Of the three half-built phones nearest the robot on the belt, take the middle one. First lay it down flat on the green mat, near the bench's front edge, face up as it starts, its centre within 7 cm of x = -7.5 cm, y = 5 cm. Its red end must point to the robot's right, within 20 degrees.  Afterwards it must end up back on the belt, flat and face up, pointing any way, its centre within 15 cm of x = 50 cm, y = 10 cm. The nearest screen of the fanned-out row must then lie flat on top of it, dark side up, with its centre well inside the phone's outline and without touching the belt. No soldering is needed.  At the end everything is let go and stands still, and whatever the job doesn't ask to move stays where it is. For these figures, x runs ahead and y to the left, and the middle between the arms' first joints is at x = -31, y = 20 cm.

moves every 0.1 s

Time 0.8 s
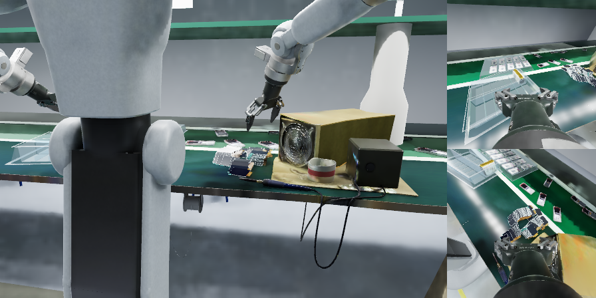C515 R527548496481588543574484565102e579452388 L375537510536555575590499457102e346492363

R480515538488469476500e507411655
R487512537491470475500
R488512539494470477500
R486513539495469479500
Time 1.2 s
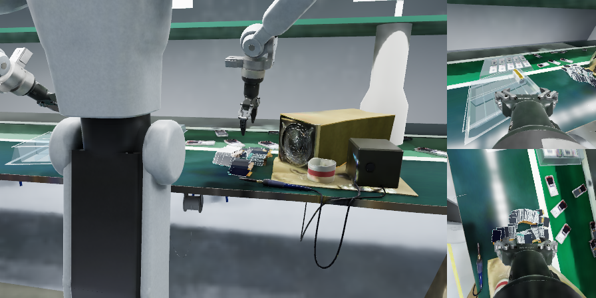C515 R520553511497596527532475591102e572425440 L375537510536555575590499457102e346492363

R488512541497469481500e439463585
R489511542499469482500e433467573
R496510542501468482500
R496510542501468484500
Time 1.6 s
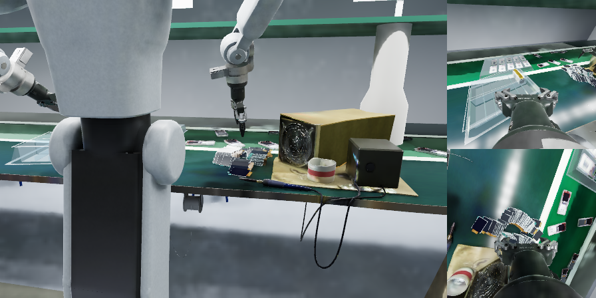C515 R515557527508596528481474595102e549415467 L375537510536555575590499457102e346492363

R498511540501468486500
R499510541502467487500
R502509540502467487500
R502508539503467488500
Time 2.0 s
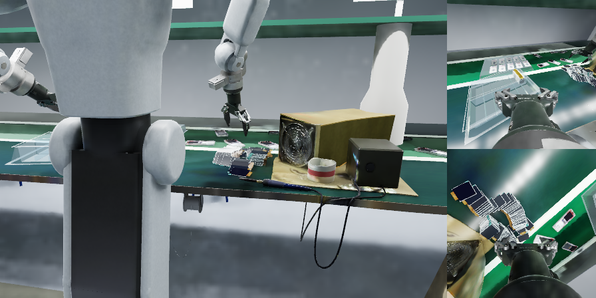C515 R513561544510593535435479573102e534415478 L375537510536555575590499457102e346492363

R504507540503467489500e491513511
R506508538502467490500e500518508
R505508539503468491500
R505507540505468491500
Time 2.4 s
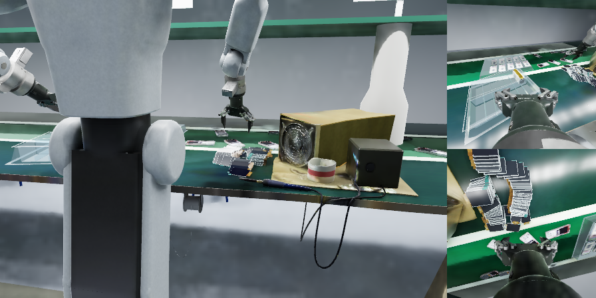C515 R513564559503590543406488531102e531420482 L375537510536555575590499457102e346492363

R506507538506467492500e503520506
R507507538506467492500e510524504
R507507533506473495500
R504505530506477496500
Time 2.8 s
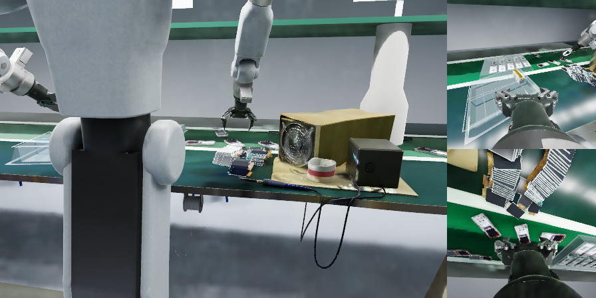C515 R514566573489586549401496485102e532428484 L375537510536555575590499457102e346492363

R506504521505483496500
R505503516503488497500e510516499
R503502508501494499500e512511497
R502500504
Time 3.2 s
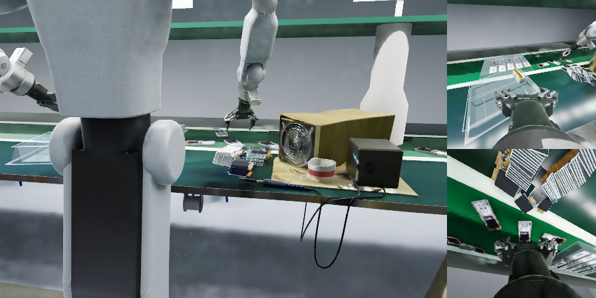C515 R515567578485585550404500471102e533433485 L375537510536555575590499457102e346492363

hold
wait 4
R498508505496500499492
R495515509491500497492
R492522516488499496483
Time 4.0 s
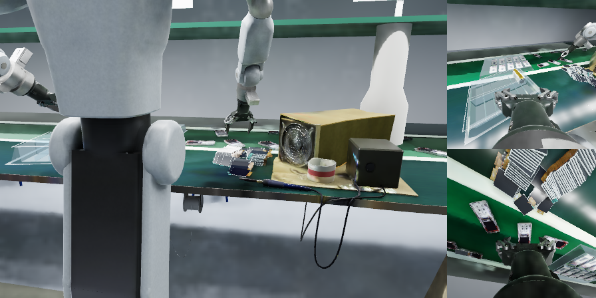C515 R514572579487590542404499471095e529438487 L375537510536555575590499457102e346492363

R491525520487499496487e474546515
R496522518491500496483e481545510
R497517515495501498489
R499511508498500499490
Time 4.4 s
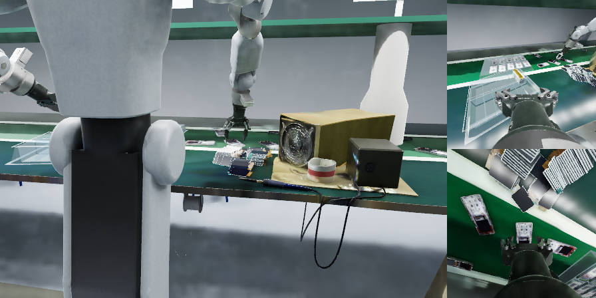C515 R512581584490595530404499471076e522452491 L375537510536555575590499457102e346492363

R500506504500500499494
R501502501500500499469
R501500500500500499471
R500499500500499500480
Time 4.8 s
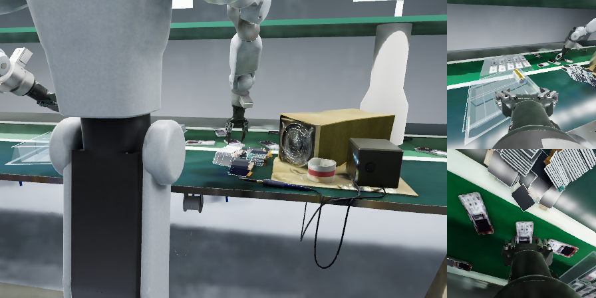C515 R512582585490595530404499471057e521454491 L375537510536555575590499457102e346492363

R500498500500499500489
R500498500500500499489
R501498500500500499489e505501498
Re505502498
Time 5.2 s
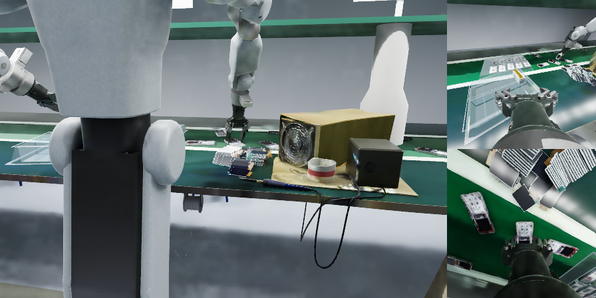C515 R513581585491595530405501470057e521454491 L375537510536555575590499457102e346492363

hold
hold
hold
hold
hold
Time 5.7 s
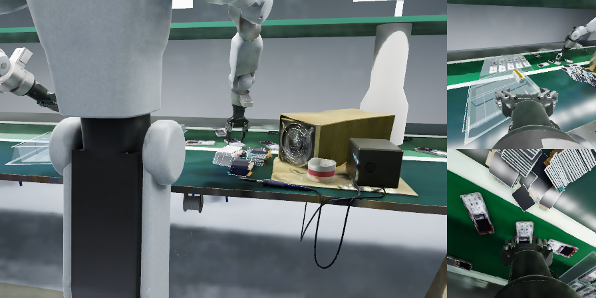C515 R512581585491595530405500470057e522454491 L375537510536555575590499457102e346492363

hold
hold
R499491495502500501490
R497483490505500502490
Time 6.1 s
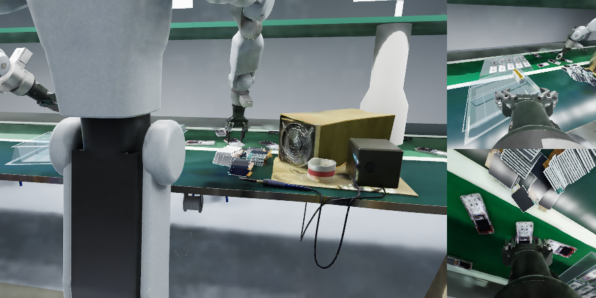C515 R512579584490594532405500470057e525450490 L375537510536555575590499457102e346492363

R489469477506505502490
R480463463506510502490
R468472451501516502490e530463481
R464485444495522502490e520482486
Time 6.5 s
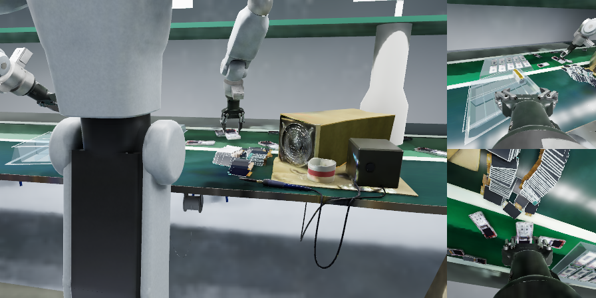C515 R507568570498592538400502491057e535435484 L375537510536555575590499457102e346492363

R460492445494525503490
R464491450494525502490
R470493450494525501490
R471494451495524502490e504505499
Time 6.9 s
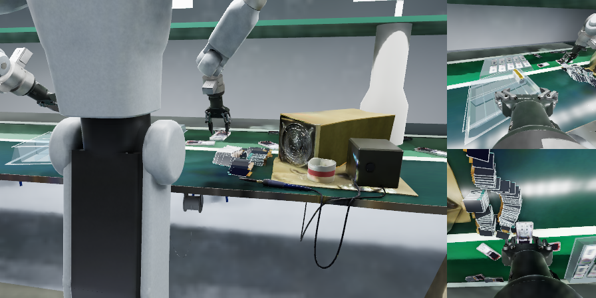C515 R495565549509595529404500529057e536432483 L375537510536555575590499457102e346492363

R474495449496525502490e508510498
R477498447495526503490
R479499447496525503490
R484499448497526503490
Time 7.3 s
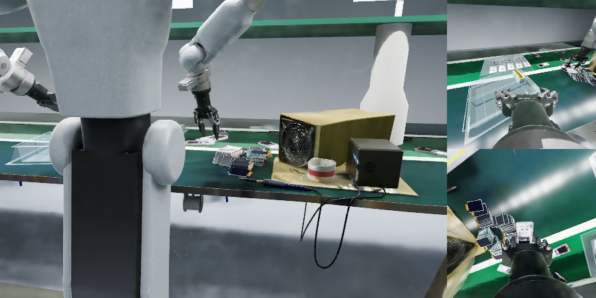C515 R487564529516597520423500564057e538436483 L375537510536555575590499457102e346492363

R487500446497526503490
R490500446497526503490
R493502445498526503490
R495503445498526502490
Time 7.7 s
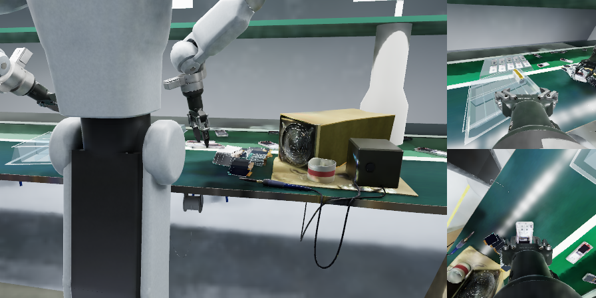C515 R481565507515599508451500587057e537434482 L375537510536555575590499457102e346492363

R508500448500528498490e425422509
R515500445501532497490e431436503
R519500439502535496490e448456499
R519501435501536496490e469474498
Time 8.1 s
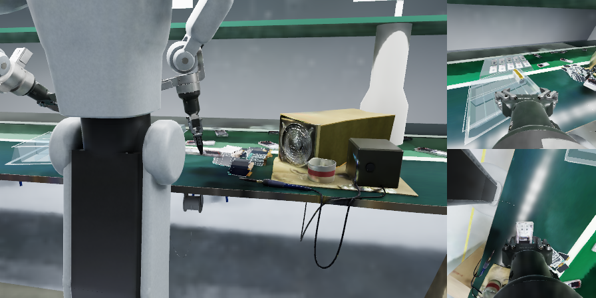C515 R481566489515599502486500599057e519417485 L375537510536555575590499457102e346492363

R517509436500533497490e491499502
R513517440500529498490
R507528460499515499490
R503534480498505500490
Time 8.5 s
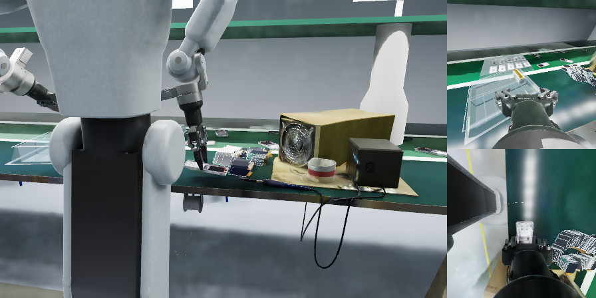C515 R485574470517599497517500598057e519423487 L375537510536555575590499457102e346492363

R502527494
R502518499
R501510502
R502507502
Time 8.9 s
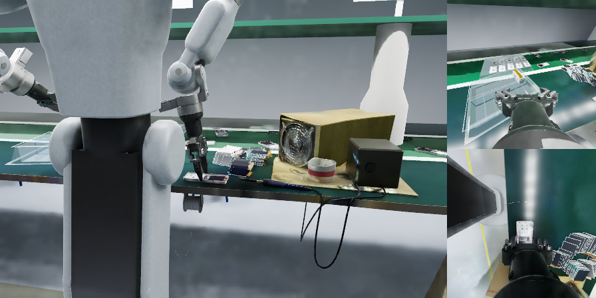C515 R485580469517599496519501598057e518430490 L375537510536555575590499457102e346492363

R502504502501500500523
R502502502501500500523
R502501501500500499519
R502500501500500499506
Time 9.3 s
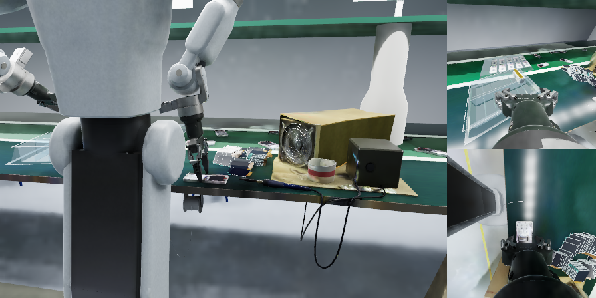C515 R485581469517599497518500598078e518430490 L375537510536555575590499457102e346492363

hold
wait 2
R501498500
R501495500
R503482502501493503509
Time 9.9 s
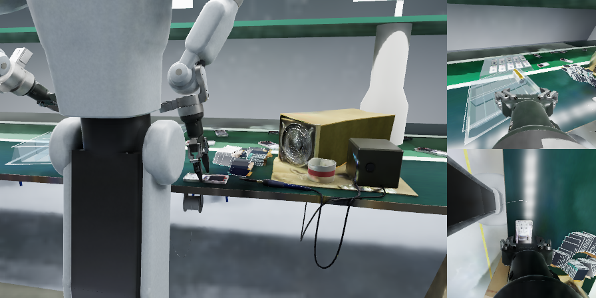C515 R485579469517599497516500599080e517428489 L375537510536555575590499457102e346492363

R505471503501486505509
R517477505500478502506
R525489507500472498500
R529496508500470496500
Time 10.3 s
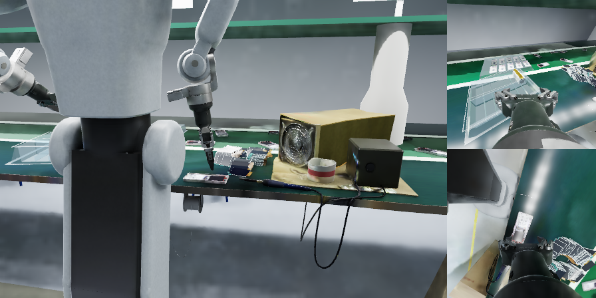C515 R491573472514599503482499598087e518417485 L375537510536555575590499457102e346492363

R529497508500469496500
R530497509501469496500e500491496
R530497508502470496500e509494495
R528498506502471497500
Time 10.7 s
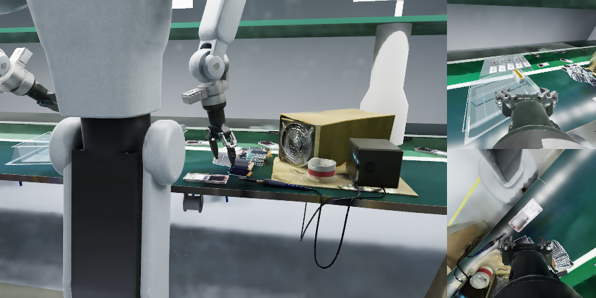C515 R502572477515598513440499580087e515413484 L375537510536555575590499457102e346492363

R528498506501470497500
R527497506501474497500e506494496
R524497506501478497500e517497495
R517499503501485499500
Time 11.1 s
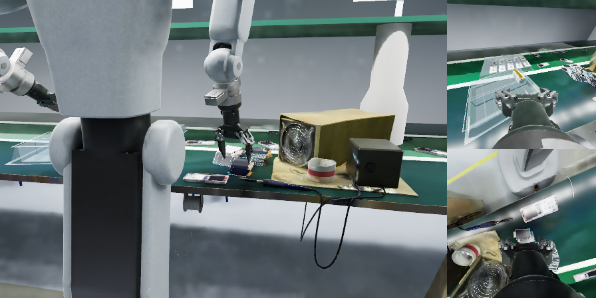C515 R511571480512597520415500553087e515410483 L375537510536555575590499457102e346492363

R512499501501490499500
R506499500500495499500e512500497
R502499499e513500496
hold
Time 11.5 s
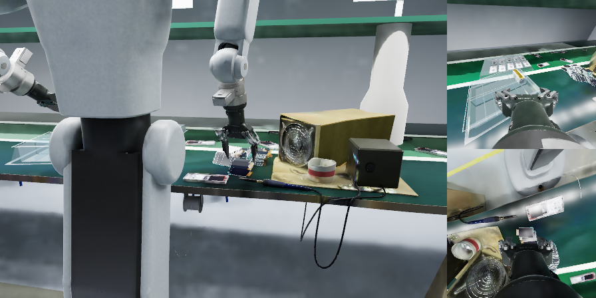C515 R514571480512597521412501547087e518410482 L375537510536555575590499457102e346492363

R498500501
R498500501
hold
hold
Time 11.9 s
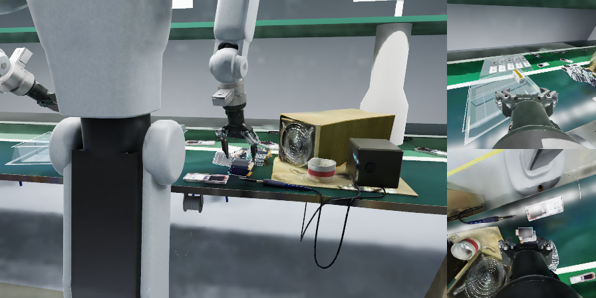C515 R513571480512597521412501547087e518411482 L375537510536555575590499457102e346492363

hold
R497507498501500501492
R494514496501500501492
R494521494499500500487e523529506
R495524497499500500491e529532504
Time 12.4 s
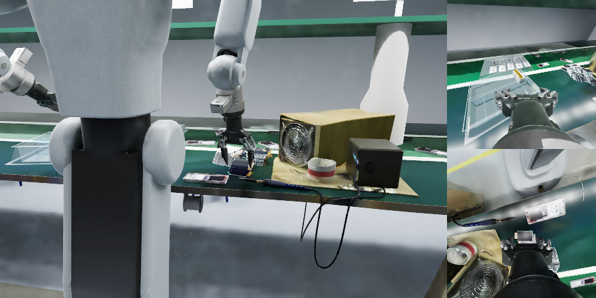C515 R512577479511597522411500546076e522418484 L375537510536555575590499457102e346492363

R497518499500502501494
R499512499
R500506500e517511497
R499504500e521509494
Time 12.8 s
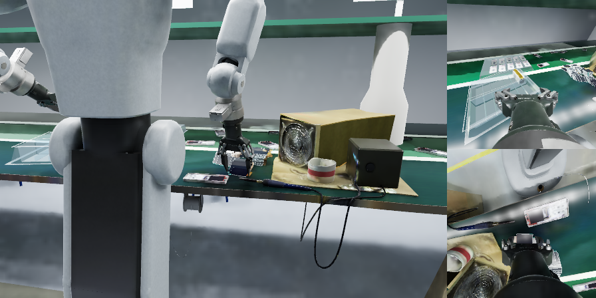C515 R511581479511597522412500547073e529424484 L375537510536555575590499457102e346492363

R499502500500501500475
R499501500500500500475
R500500500500500500482e509502496
R501500499500500500490e509502496
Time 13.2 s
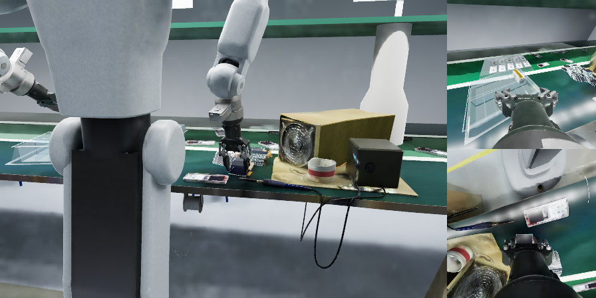C515 R511581479511597522412500547059e532425483 L375537510536555575590499457102e346492363

R500501499500500500490
R500500499500500500490
hold
hold
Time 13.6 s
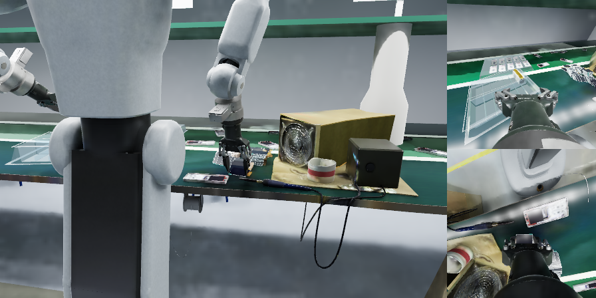C515 R511581479511597522412499548059e533426483 L375537510536555575590499457102e346492363

hold
hold
hold
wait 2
R500494500499500500490
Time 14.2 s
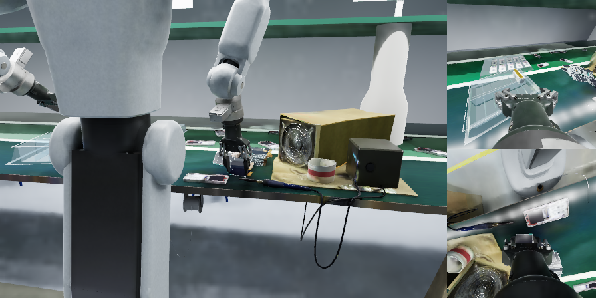C515 R511581479511597521412500548059e534425482 L375537510536555575590499457102e346492363

R499487499498500501490
R490480494496497502490
R482477489494494503490e510477485
R469485484492489504490e507490492
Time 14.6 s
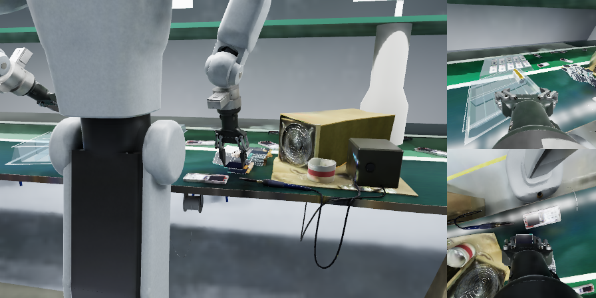C515 R506574475507599515409501542059e534418479 L375537510536555575590499457102e346492363

R459495481492487505490
R455500478491485504490
R455501476490484503490e492515510
R467509484493489502490e503525508
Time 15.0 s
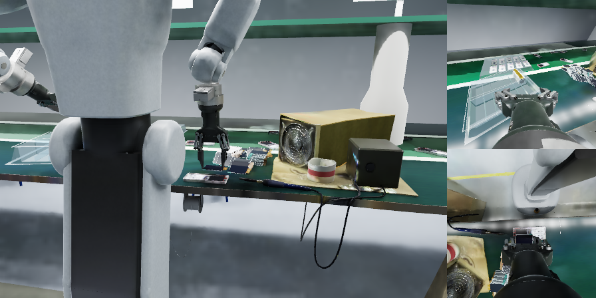C515 R490574467501600503403500522059e532421482 L375537510536555575590499457102e346492363

R477517492496494502490
R491515496498498501490
R497509499e513518499
R500504501500500500516e519515495
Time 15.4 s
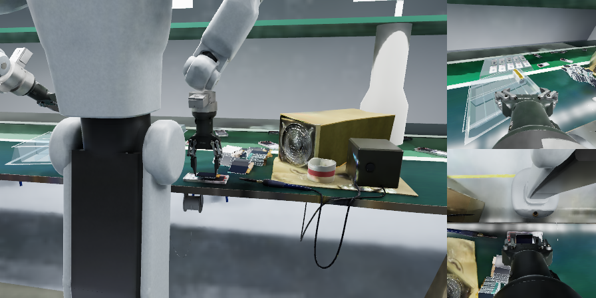C515 R486578465500600501402500519060e533429483 L375537510536555575590499457102e346492363

R499501500499501500516
R498500500500500500512
hold
Re504502498
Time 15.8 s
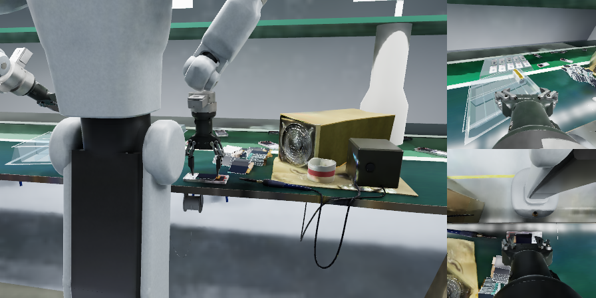C515 R486578465500600501402500519073e536431483 L375537510536555575590499457102e346492363

Re504502498
hold
R500497500
R500494500
